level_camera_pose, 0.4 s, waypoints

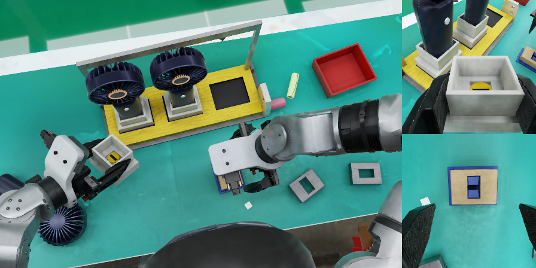R 69 668 113, -33 94 -9, -25 0 97, 77. L -142 614 126, 63 48 61, 74 -16 -65, 49. Camera 731, 0 97 25, 100 0 0
R517667278467594491475500597077 L465653282563548561574484435049

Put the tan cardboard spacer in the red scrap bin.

R517667278466594491475500597078 L465652282564546562574484435008
